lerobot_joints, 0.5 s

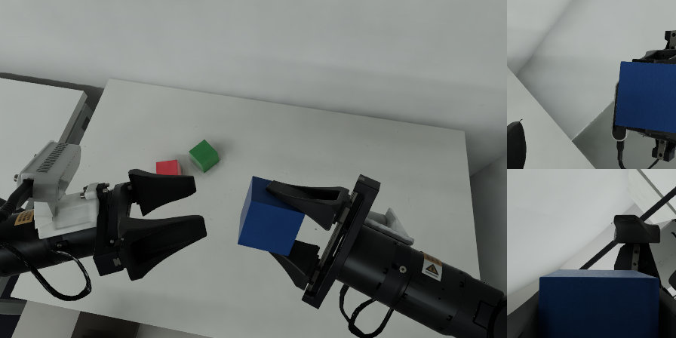R joints 20 69 -71 80 52 53, 240 -18 435, 30 95 -8, -66 14 -74, 48. L joints -8 60 -63 -83 58 37, 238 75 422, 44 -89 -9, -65 -38 65, 89. Camera 144 -14 749, 41 7 -91, 18 -98 0
{"right_j1.pos": 20.0, "right_j2.pos": 69.2, "right_j3.pos": -70.8, "right_j4.pos": 80.0, "right_j5.pos": 52.4, "right_j6.pos": 52.9, "right_grip.pos": 54, "left_j1.pos": -7.7, "left_j2.pos": 60.4, "left_j3.pos": -62.7, "left_j4.pos": -82.5, "left_j5.pos": 57.7, "left_j6.pos": 37.0, "left_grip.pos": 100}

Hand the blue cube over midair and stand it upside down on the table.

{"right_j1.pos": 20.7, "right_j2.pos": 70.3, "right_j3.pos": -70.0, "right_j4.pos": 85.9, "right_j5.pos": 53.6, "right_j6.pos": 53.2, "right_grip.pos": 5, "left_j1.pos": -7.8, "left_j2.pos": 59.8, "left_j3.pos": -63.6, "left_j4.pos": -86.9, "left_j5.pos": 62.4, "left_j6.pos": 37.5, "left_grip.pos": 100}
